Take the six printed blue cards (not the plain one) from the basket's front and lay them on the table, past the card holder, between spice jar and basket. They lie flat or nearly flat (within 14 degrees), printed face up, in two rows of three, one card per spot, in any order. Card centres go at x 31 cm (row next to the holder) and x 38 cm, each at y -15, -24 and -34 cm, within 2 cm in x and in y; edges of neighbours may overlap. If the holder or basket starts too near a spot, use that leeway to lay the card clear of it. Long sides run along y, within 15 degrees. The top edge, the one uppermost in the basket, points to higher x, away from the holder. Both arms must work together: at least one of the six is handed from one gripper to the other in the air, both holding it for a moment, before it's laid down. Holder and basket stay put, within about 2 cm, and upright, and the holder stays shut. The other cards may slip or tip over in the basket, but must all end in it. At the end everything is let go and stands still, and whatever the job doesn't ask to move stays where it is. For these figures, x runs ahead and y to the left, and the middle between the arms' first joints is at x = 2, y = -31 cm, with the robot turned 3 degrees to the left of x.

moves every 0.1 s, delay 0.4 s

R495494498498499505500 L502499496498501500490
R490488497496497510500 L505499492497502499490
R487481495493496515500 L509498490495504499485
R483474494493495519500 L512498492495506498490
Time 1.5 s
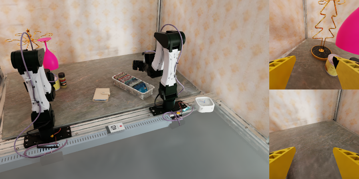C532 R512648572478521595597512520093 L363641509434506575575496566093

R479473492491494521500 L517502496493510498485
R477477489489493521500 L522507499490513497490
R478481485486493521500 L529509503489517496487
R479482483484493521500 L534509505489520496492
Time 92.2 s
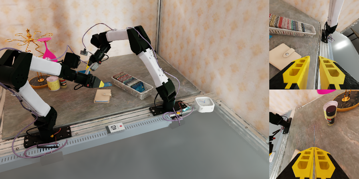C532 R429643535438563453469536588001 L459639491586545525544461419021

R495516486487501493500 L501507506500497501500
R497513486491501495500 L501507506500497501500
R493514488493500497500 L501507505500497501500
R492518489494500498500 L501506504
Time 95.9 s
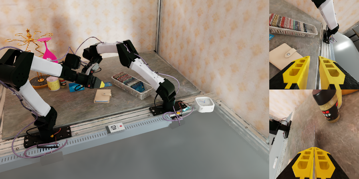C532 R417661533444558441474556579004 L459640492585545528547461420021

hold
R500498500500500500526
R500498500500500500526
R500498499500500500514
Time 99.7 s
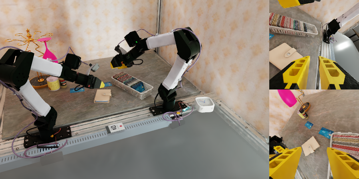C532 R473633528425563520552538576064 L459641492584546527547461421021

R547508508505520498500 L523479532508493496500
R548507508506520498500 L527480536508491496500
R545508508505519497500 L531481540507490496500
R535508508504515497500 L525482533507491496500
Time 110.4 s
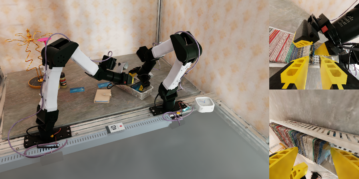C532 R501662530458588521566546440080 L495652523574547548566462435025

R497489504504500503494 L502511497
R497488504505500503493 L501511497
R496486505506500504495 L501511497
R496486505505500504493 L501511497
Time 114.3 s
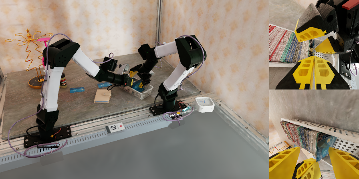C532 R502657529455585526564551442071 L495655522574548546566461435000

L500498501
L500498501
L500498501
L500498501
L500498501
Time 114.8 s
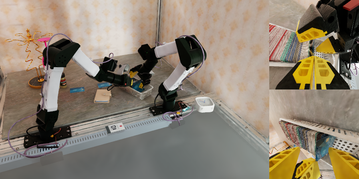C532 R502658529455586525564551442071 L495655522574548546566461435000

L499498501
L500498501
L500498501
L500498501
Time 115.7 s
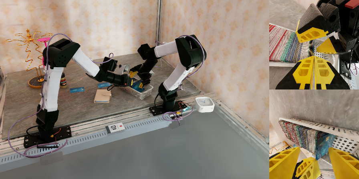C532 R502657529455586525564550442076 L495655522574548546566461435000

R499484503507500505500 L495479505
R499492502504500502500 L493467508
R500497501502500501500 L493456510502501499500
L492453512502501498500
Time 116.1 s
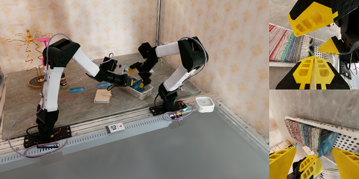C532 R501654529452583529562555445090 L495655522574548546566461435000

R500498501 L491459510
R500490501 L493475504500503500500
R500482502 L496487500499504501500
R500476502503498500495 L492495492498504502500
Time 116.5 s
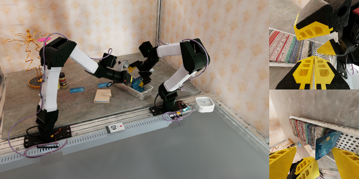C532 R501652529451581531562558446090 L494647524574547548566461436000

R502476502505496499495 L487496486498504502500
R504481501507491496484 L479494480499503501500
R506484501510486494487 L473496475499503501500
R506485502512483493481 L467497473501507502500
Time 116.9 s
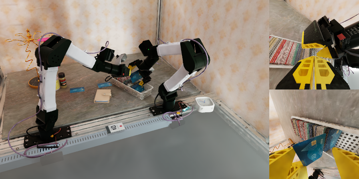C532 R501649530451581531561558446089 L492641525574546548566461436000

R507486503512482493487 L464497473504511503500
R505490501510485495493 L471497479504511503500
R503494500517473490500 L470497481505513505500
R501498498524461486500 L467499481506516506500
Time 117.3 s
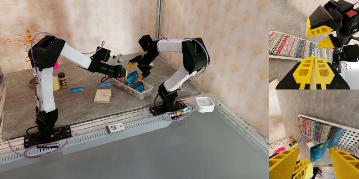C532 R500642530450581532567559454070 L487640520574547547566461435000

R500498499523464487500 L471502482504515506500
R500497500527457485492 L468500485506517506500
R499497501532451483492 L467499486507520506500
R499497501526460487495 L472501488505517505500
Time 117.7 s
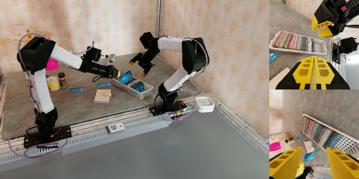C532 R502640531452581533578557474061 L477637516577546545562466429000

R499497501529456485495 L474499492505518505500
R499497501532451483500 L476496495506520505500
R498497501537443480494 L475495501507522505500
R498497501540439478500 L473500506507521506500
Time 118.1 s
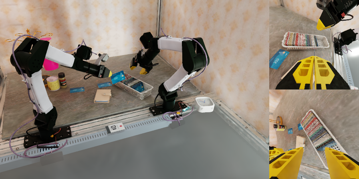C532 R502640530451581533587545520053 L465636516578547541556476421000

R485489500530447487500 L481508501503521506500
R473481498520456496500 L486510496501521505500
R474482498510470501500 L493506491499516502500
R470483493504472505500 L494504493498512500500
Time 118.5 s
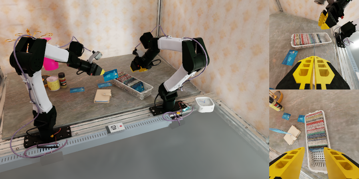C532 R502640530450580533573518566046 L456633519580548536547488413000

R468483490501473506500 L494503495496509499500
R464483489498470507500 L495503498495506498500
R464484488497470508500 L498504496494504498500
R469487487496470508500 L500505492493504498500
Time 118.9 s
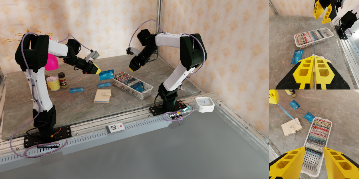C532 R496636530445579527543499590045 L452635522580552528535497406000

R471488485496469509500 L501504492493503497500
R473490485496469509500 L501503493493503497500
R475492484495469510500 L501503493494503497500
R478495483495469510500 L501503493494503497500
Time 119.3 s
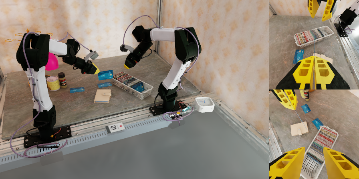C532 R487632530438578512520501598045 L450635523580553527532499405000

R480497483495469510500 L501503493494503497500
R477503482496476508500 L501503493493503497500
R475507482496483507500 L501503493493503497500
R479507482497489506500 L501502494494502497500
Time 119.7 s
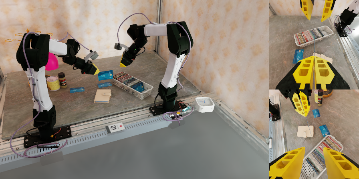C532 R479630529434575492495505600045 L450635523580553527532499405000

R481507488498494506500 L501501496495502498500
R482508493499497507500 L501500496496502498500
R483512494498498506500 L500500497496502498500
R487515494496499504500 L500500497496502498500
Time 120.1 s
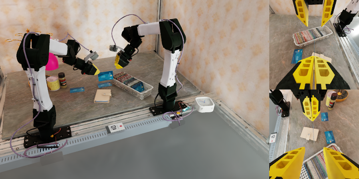C532 R473632526435573477474508596045 L451636522581553525531497405000

R490512496496499503500 L501500497496502498500
R492511496496500503500 L501500497496502498500
R492511495497500503500 L501500497496502498500
R491513494497499503500 L501500497496502498500
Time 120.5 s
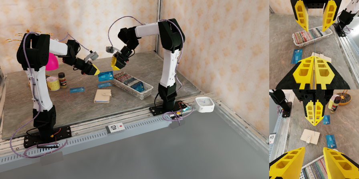C532 R469633524434571476471505595045 L451636522581553525531497405000

R493512494497499503500 L500500497495501498500
R497511496497499502500 L500501496495501498500
R501511497497500501500 L500501497496501498500
R501510496497500501500 L500500497497501498500
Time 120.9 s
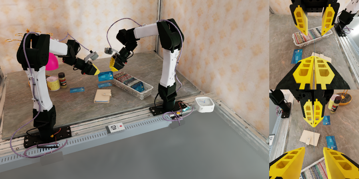C532 R467635524434571476471506595045 L451636522581553525531497405000

R501510496497500501500 L500501497497501498500
R501509497 L500501497497501498500
R501508497 L500501497497501498500
R500507497 L500501497497501498500
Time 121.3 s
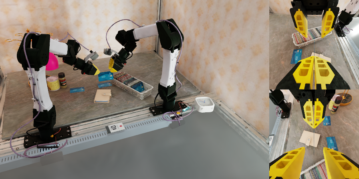C532 R466636523434571475471506595045 L451636522581553524530496405000

R500507497 L499501497497501498500
R500507498 L499501498497501499500
R500507498 L499502498497501499500
R500507497 L500501498
R500507497
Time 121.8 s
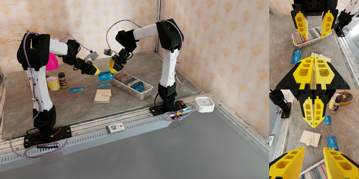C532 R466636523434571475471506595045 L451635521582553523530496405000

R500507498
R500507498
R500507497
R500507497
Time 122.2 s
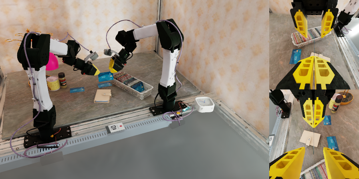C532 R466636523434571475471506595045 L451636521582553522530495405000

R500507498
R500507498
R500507498
R500507497
R500507498
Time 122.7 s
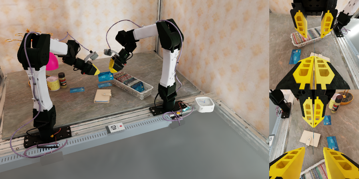C532 R466636523434571475471506595045 L451636521582553522529493405000

R500506498
R500504498
R500505498
R498505496498498500489
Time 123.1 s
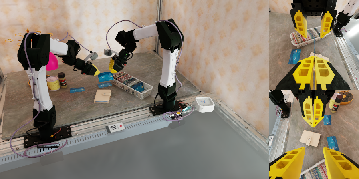C532 R466637523434571475471506595045 L451636521582553521529493405000

R495506494498498498489
R495505494498498498480
R497503496498498499486
R499500499499499500493
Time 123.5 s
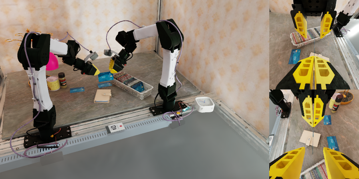C532 R466637523434571475471506595043 L451636521582553521529493405000

hold
hold
hold
R500498501499500500487
